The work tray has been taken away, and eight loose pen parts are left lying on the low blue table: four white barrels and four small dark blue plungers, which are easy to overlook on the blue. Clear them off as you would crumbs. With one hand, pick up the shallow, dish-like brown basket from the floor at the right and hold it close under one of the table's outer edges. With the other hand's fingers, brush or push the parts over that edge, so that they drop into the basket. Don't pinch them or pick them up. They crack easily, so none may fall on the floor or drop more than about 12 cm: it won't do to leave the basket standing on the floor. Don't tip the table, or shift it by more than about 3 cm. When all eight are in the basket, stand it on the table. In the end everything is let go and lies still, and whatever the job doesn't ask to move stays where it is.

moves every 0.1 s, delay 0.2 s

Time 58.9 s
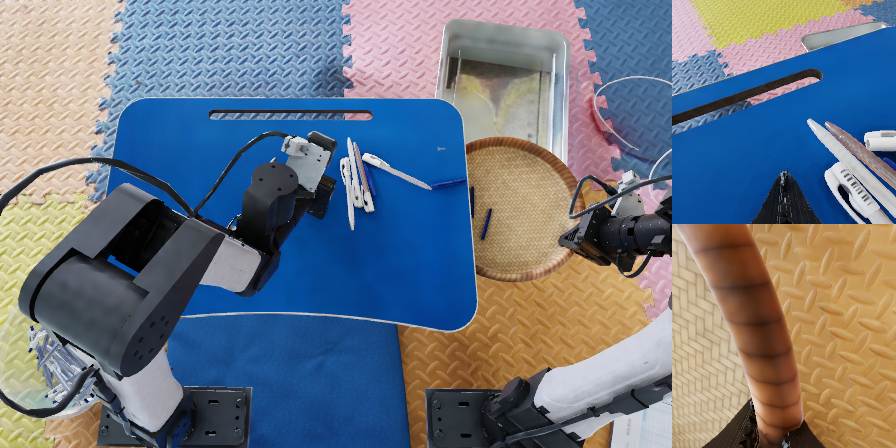C572 R593694306468593519583537458011 L492677336540543581589503454000

R498503497 L510527494492495503500
R498503498 L518528490489496504500
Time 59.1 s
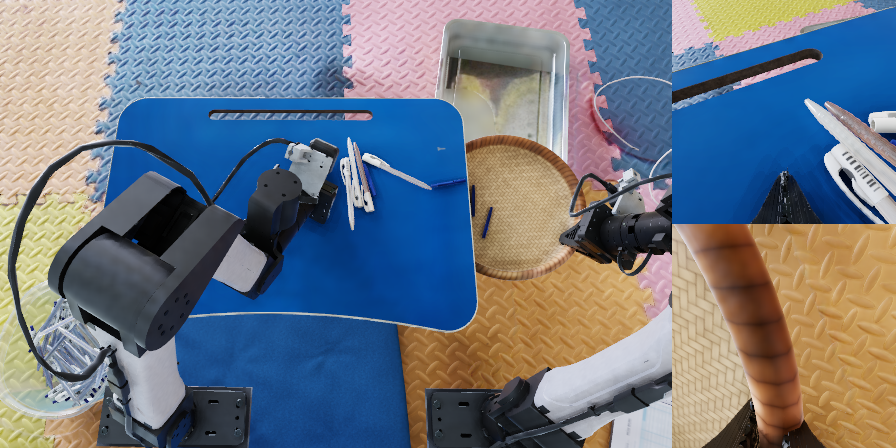C572 R594694306468593519583537458011 L493680336540543581589503454000

R498503498 L524528488489497505500
R499502499 L528529486489497506500
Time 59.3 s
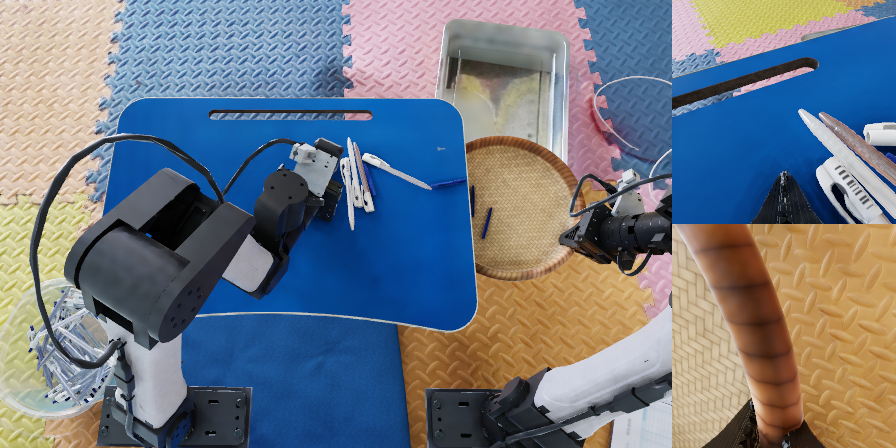C572 R593694306468593518583537458011 L496680337540541582589503455000

L530529485489498507500
L532530485489498507500
